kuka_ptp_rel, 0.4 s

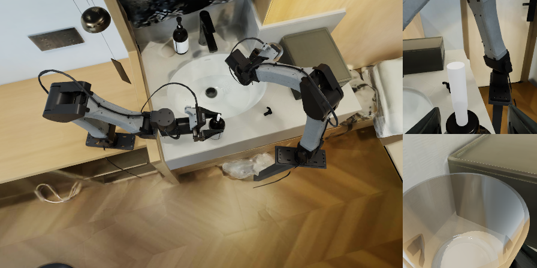R joints 47 111 74 -39 72 78, 374 -229 154, 75 -58 -30, -63 -78 -6, 70. L joints -88 84 33 51 -10 0, 40 -32 234, 20 -98 -1, -98 -20 -1, 56. Camera -237 13 980, 30 1 -95, 8 -100 2

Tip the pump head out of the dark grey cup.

R: PTP_REL {A1 0.00, A2 -0.32, A3 -0.60, A4 0.83, A5 0.13, A6 -0.62}
R: GRIP(29.3)
L: GRIP(54.8)
